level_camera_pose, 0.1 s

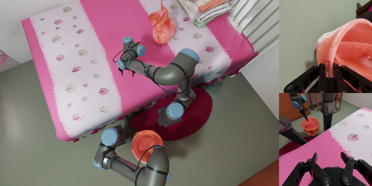R -102 1180 516, -8 80 -59, -99 1 13, 88. L 137 1529 -183, -22 94 26, -45 -33 83, 20. Camera 1296, 0 96 29, 100 0 0
R474795379492580441401501513088 L534882204478594526455467583020

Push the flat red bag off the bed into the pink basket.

R474795379492580441401501513087 L535893199477593529456464582000
